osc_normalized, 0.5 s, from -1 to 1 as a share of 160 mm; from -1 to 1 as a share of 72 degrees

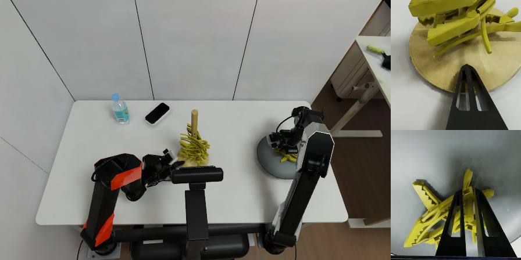R 344 -397 37, 4 16 -99, 100 8 6, 9. L 284 37 15, 54 -76 -37, -82 -57 -2, 0. Camera -151 5 953, 54 -2 -84, -1 -100 2

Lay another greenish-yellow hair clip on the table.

[-0.133, 0.285, 0.290, -0.023, 0.007, 0.013, 1.00, 0.000, 0.000, -0.002, 0.001, 0.003, 0.000, 1.00]
